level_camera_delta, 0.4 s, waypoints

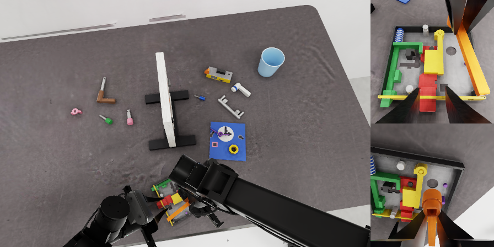R 6 686 26, -24 96 -14, 60 3 -80, 10. L -77 711 17, 65 68 35, 47 0 -88, 29. Camera 747, -1 94 35, 100 1 0

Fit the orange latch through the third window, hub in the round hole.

R506522501500513491490 L500500501501500500499
